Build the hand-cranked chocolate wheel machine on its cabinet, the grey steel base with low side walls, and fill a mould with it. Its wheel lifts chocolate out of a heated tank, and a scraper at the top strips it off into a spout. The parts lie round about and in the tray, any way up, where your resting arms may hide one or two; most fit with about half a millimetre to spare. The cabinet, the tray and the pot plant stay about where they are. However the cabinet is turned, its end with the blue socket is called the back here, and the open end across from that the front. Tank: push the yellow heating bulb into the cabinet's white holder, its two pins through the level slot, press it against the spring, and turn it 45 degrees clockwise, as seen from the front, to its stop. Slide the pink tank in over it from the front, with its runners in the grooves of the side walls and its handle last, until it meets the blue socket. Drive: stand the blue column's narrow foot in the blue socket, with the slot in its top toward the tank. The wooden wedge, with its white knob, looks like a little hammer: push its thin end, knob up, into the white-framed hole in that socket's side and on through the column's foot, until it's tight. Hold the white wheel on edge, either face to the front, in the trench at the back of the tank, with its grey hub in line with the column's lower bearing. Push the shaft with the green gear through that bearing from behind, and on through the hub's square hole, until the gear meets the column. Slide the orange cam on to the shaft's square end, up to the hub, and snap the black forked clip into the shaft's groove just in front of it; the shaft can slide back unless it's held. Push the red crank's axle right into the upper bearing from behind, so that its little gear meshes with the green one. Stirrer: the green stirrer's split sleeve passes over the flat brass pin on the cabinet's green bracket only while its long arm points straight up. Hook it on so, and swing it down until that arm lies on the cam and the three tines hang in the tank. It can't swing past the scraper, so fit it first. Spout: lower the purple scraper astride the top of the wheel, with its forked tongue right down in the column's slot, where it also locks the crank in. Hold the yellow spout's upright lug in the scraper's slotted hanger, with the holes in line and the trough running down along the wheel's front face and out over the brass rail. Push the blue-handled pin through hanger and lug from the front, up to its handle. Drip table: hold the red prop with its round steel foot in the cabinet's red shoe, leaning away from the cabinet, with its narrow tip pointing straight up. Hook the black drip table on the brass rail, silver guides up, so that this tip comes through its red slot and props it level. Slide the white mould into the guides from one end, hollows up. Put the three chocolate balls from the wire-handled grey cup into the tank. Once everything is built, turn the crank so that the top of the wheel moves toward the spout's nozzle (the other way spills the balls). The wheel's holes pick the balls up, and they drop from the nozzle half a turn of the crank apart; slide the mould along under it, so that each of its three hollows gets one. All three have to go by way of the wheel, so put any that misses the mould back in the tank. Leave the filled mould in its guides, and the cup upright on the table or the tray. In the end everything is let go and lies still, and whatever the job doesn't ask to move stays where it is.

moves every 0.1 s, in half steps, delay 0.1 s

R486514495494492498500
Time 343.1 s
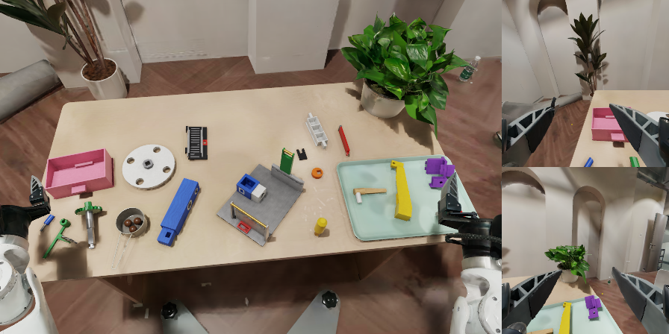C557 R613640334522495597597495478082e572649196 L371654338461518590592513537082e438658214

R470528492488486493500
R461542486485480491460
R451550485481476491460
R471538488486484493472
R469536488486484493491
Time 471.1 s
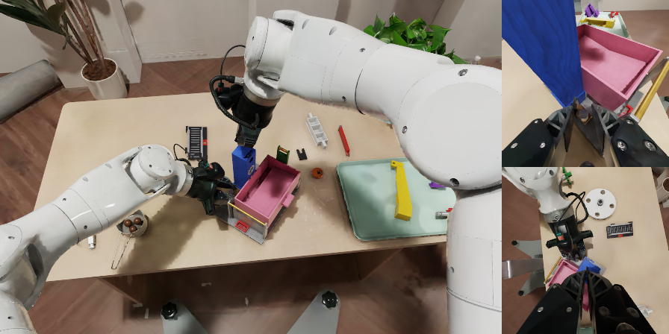C557 R497647361474596500503501600000e554559298 L490693353568571516522501402024e411615278

R564486498 L460460494498492500500
R572502496 L460462494496484502500
R562510496 L468470496498484502500
R560512496e553504493 L464476502498482502520
R566516496e559506494 L451482507496478504520
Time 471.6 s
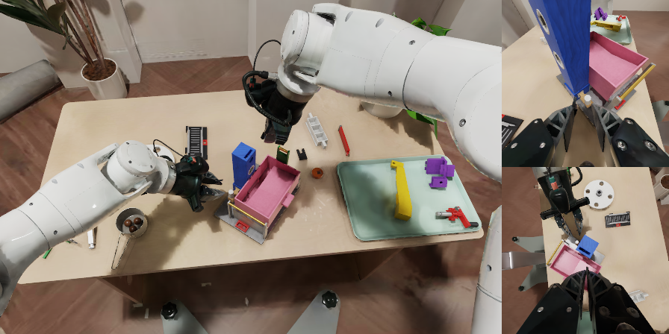C557 R512645360474597500503501600000e565555296 L481685352565573522533500405029e404610272

R566518494 L447484513496478504510
R569520492 L447488515496478504500
R570520494 L445492517496476504500
R570520496 L447492517496476504500
R568520496 L445494519494476504500e491506481
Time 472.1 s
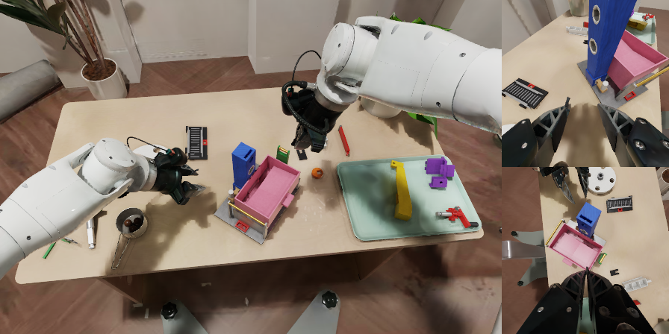C557 R529650359474597500503501600000e577556293 L466682356556576533552498415044e399608266

R570520494e553516487 L443498518494476504500e493508484
R564518494e549518487 L445498521496476504500
R555518493 L441498520496474504500
R555520493 L433498522494472504500
R545516493 L445500517496478504500
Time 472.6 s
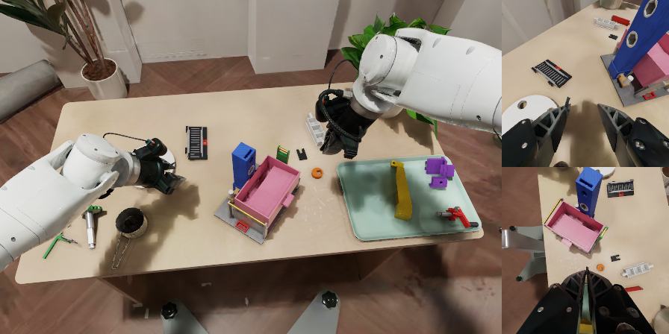C557 R545654359474597501503500600000e587559291 L452682361545580540570496429044e397608263

R534514494 L447500519496478504500
R532512494 L438502522494472504500
R528510496 L447500521496476504500
R512504497 L449502519496478504500
L442504522494474504500
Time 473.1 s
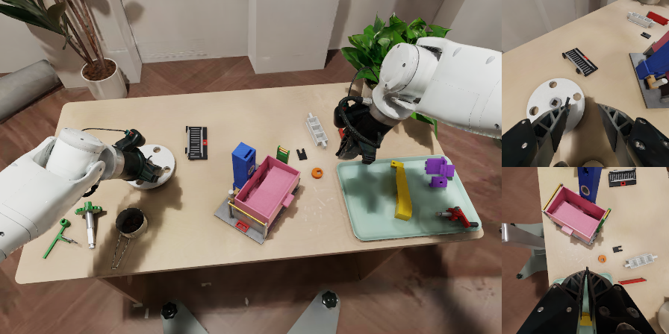C557 R553656358474597500504501600000e591560289 L437682366532583546584497446044e397608263

L451504519494478504500
L463508518496482502500
L467510518498484502500
L471510516496486502500
L477508513496488502500
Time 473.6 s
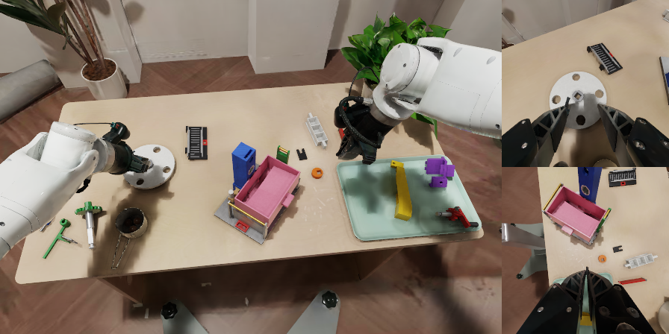C557 R553656358474596500504501600000e591560289 L426684371521586547593498463044e399609265

L485504509500492500500
L494506508500494500500
L498512506498494500500
L502514506498494500500
L500514506498494500500
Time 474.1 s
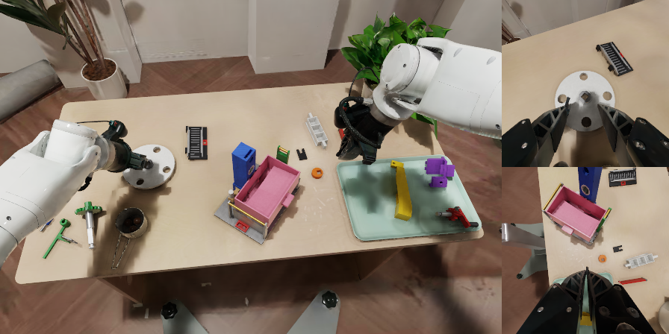C557 R553657357474597500504501600000e591560289 L423686374516586547595499469044e400611267

L502514506498494500500e507494514
L500512506498494500500e505490512
L498506502
hold
hold
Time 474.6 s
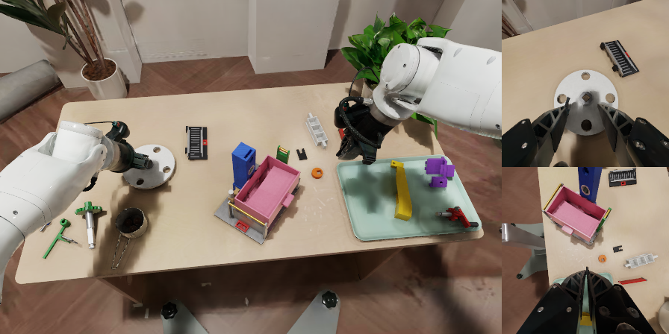C557 R553657357474596500504501600000e591560289 L423688375514587547596499473044e402611270

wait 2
L504518506
L507534512502500502500
L508530506
L504524506
L501522512
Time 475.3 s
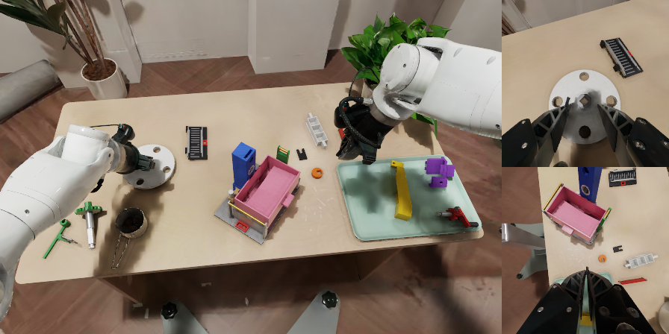C557 R553657357474596500504501600000e591560289 L425693377514587548596499473044e404612272

L503526508
L502522506
L500514504
L502512504
L502514504
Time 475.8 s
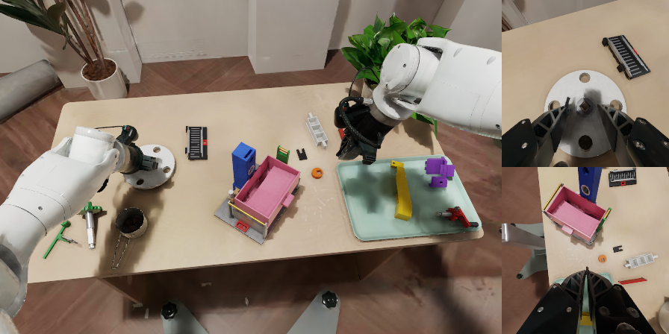C557 R553657357474596500504501600000e591560289 L425697379513587548596500473044e407614274

L502516504
L502516506
L502512502
L500506500500500500460
L498504498500500500460
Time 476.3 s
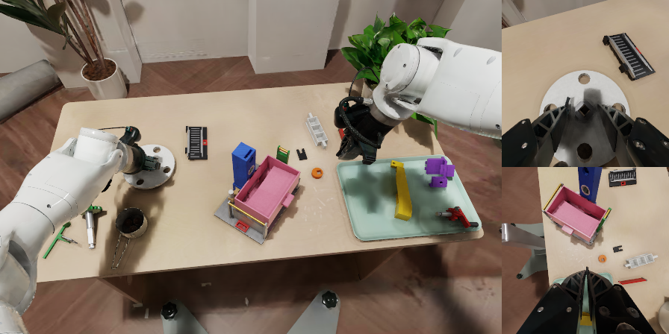C557 R553657357474596500504501600000e591560289 L426699380514587548596500473036e409615276

L500502498500500500472
L500502498500500500473
L500502498500500500472
L500502498500500500472
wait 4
R486490501506492498500 L500480500500504496490
R472478500512484501500 L500458500502508492490
R458466499516476503500 L508434502507512486490
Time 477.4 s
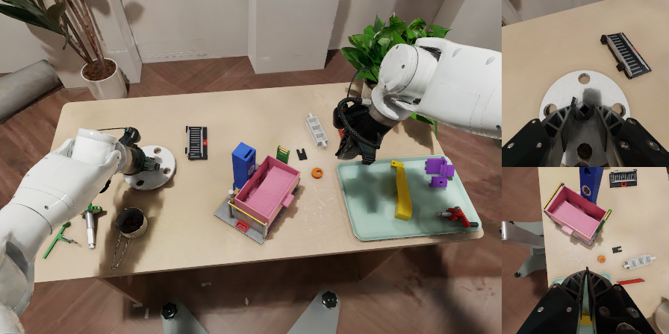C557 R552655358474597502500498600000e591559288 L426698379517587547596497471028e408614275

R456462499518474501500 L522424499507516480490
R466472500512482501500 L516442501507512486490
R468474500512484503518 L522446501507512486490
R464472500514480503518 L536440494507518480490
R464472498512480503512 L534438498507516482490
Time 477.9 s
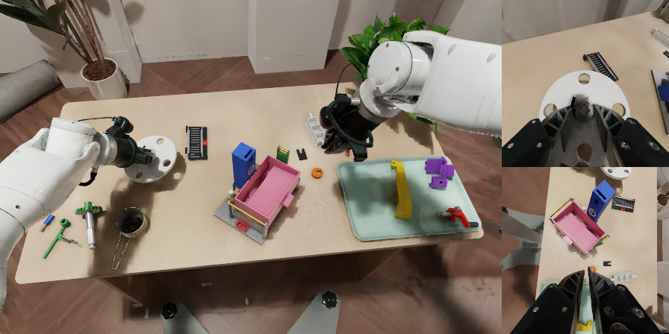C557 R543648357472595509481485597010e591555285 L432684378535581547590484459028e403609271

R464472500514480501500 L532440496507514482490
R460470500514478501500e506496492 L543436493509518479490
R462470498512480503500e506498492 L536440494507516480490
R464472498512482503500 L536440496507516482490
R464470498516480501500 L540434495509516481490
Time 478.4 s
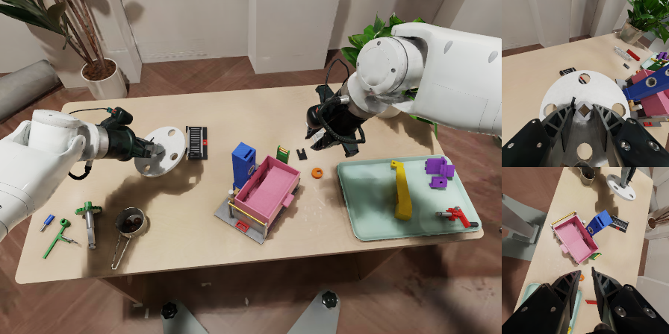C557 R533641357468594515464474590017e591553283 L442671374556570544579472445028e400606269

R462470500514480503500 L534440494509514483490
R464472498512480503500 L538440494507516480490
R462470500514478501500 L543434493507518478490e504506504
R464472498514480501500 L536438496507514480490e504508504
R462472498514480501500e502500498 L538440494507514480490
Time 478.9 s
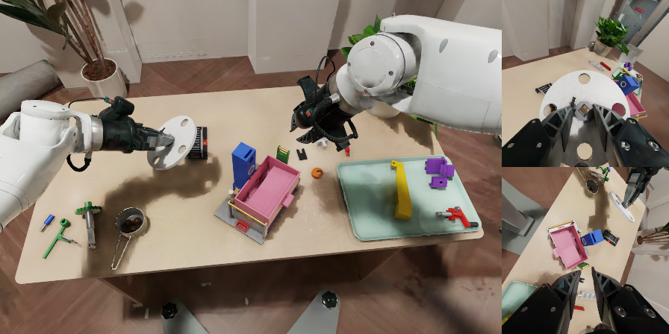C557 R524633357463591520449462577017e591550282 L452657371573557537563462432028e400606269

R460470498514478503500e502502500 L543438493509518479490
R462474498512482503500 L540440495507516480490
R466476498512482501500 L538440494507514482490
R460470498514478503500 L543436493509516479490
R464472498512480503500 L538440494507516480490
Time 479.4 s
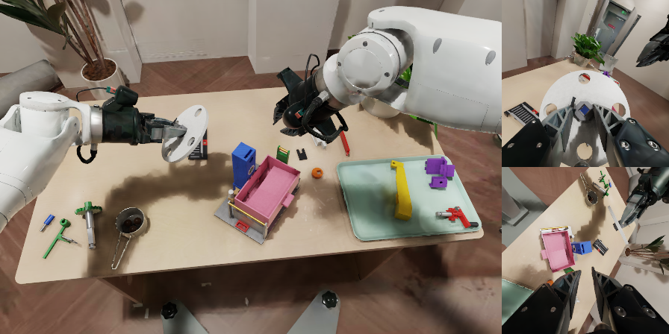C557 R515626357458587524437453561017e590549281 L463644368587541527545456422028e402606271

R458470497514478501500 L539440492507516480490
R450462499520472501500 L545432491509518477490
R446456499520470503500e494502506 L541440493507516480490
R446458499520470503500e494504508 L530450496505512484490
R454468499516476503500 L514468501504506492490
